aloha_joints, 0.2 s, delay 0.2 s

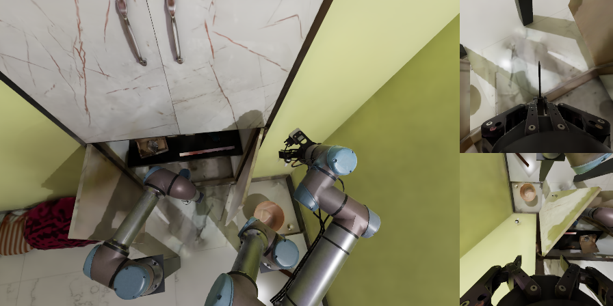R joints 46 -126 110 -95 -70 -41, 380 -366 613, 49 1 -87, -2 100 0, 87. L joints 58 10 72 -167 -89 -5, 548 125 -372, -4 4 -100, 45 89 1, 17. Camera 75 6 1399, 38 -14 -92, -16 -98 9
[1.007, 0.168, 1.249, -2.919, -1.557, -0.087, 0.19, 0.797, -2.201, 1.926, -1.666, -1.221, -0.716, 1.00]

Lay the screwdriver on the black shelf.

[0.936, -0.173, 1.718, -2.899, -1.588, 0.065, 0.00, 0.797, -2.201, 1.926, -1.666, -1.221, -0.716, 1.00]
